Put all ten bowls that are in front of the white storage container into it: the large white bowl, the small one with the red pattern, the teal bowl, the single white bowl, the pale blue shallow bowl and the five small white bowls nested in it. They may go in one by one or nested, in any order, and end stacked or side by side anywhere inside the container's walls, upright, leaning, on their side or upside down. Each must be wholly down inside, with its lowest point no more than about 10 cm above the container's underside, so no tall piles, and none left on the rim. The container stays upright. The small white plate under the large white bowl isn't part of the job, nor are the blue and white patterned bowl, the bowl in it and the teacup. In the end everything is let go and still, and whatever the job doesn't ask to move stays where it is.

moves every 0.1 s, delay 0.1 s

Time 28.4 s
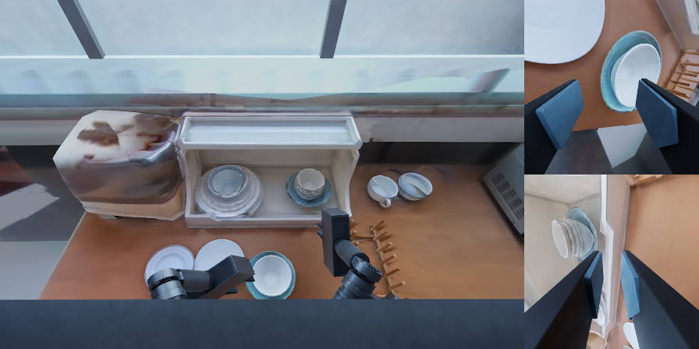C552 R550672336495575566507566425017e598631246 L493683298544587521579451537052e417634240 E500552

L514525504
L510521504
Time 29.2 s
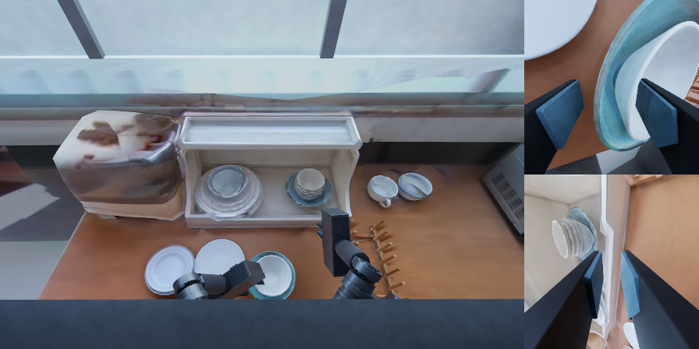C552 R550672336495575566507566425017e598631246 L498695300544587521579451537052e421634241 E500552

hold
hold
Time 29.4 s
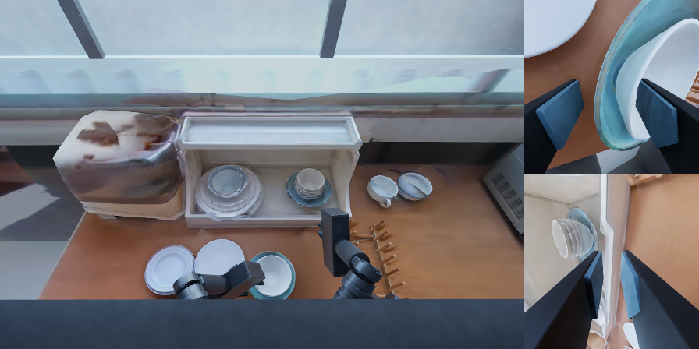C552 R550672336495575566507566425017e598631246 L498695300544587521579451537052e421634240 E500552

hold
L500501500500500500460
L500501500500500500460
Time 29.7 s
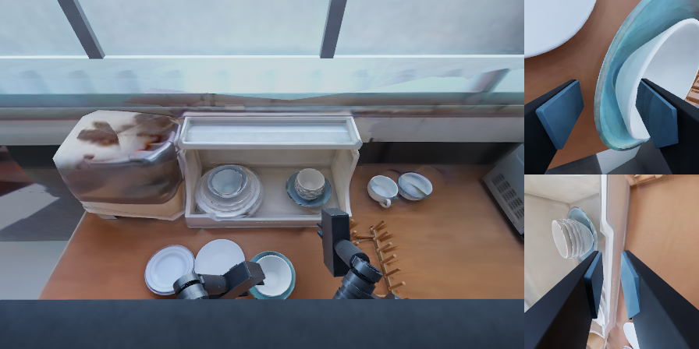C552 R550672336495575566507566425017e598631246 L498695300544587521579451537037e421634240 E500552

L500500500500500500464
L500500500500500500481
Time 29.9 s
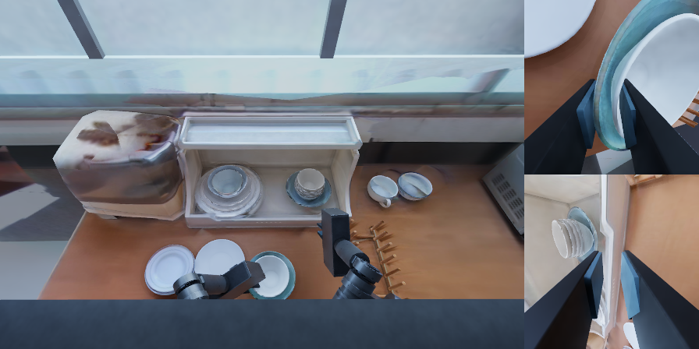C552 R550672336495575566507566425017e598631246 L498695300543588521579452537011e421634240 E500552

L500501500500500500490
L500501500500500500490
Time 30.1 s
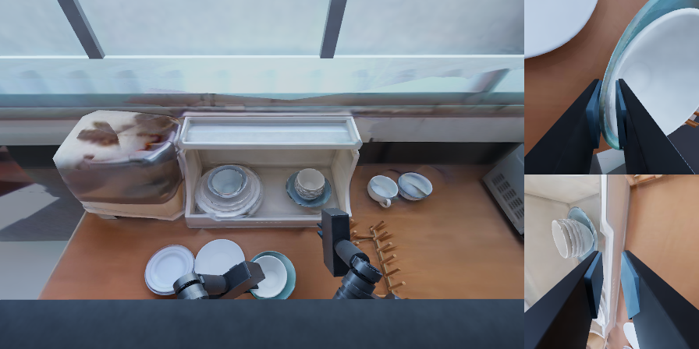C552 R550672336495575566507566425017e598631246 L498695300543588521579452537011e421634240 E500552

L500500500500500500490
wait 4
L500495501
L499489502
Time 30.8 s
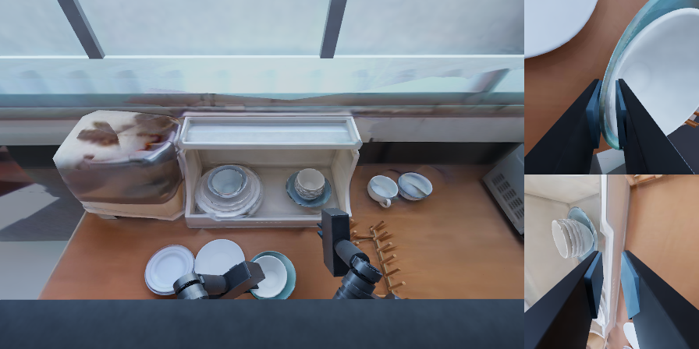C552 R550672336495575566507566425017e598631246 L497695300543588521580452538011e421634240 E500552

L499482503
L499477504
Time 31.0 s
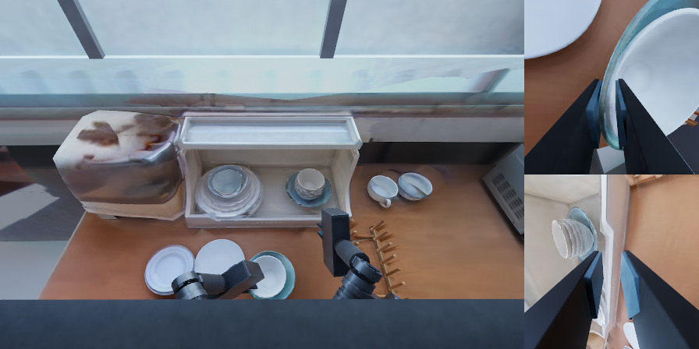C552 R550672336495575566507566425017e598631246 L497691300543588520580453538011e421634241 E500552

L499470506
L499466506
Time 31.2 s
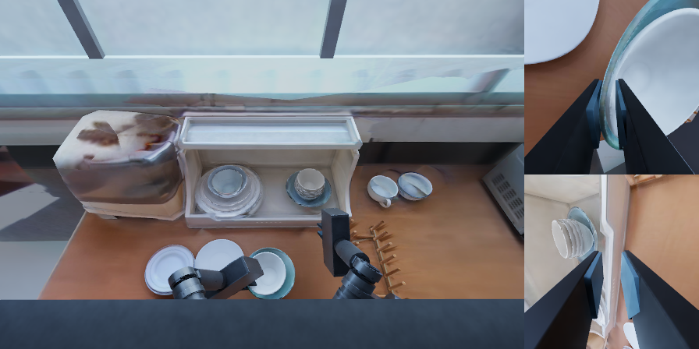C552 R550672336495575566507566425017e598631246 L496685301542588520580453538011e422634242 E500552

L497462513500499499490
L494460519500497499490
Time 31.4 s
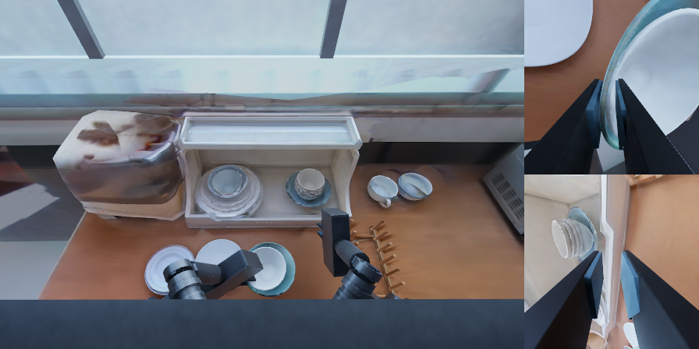C552 R550672336495575566507566425017e598631246 L496677303543588520580453538011e424633245 E500552

L489468534501492499490
L484479544500489500490
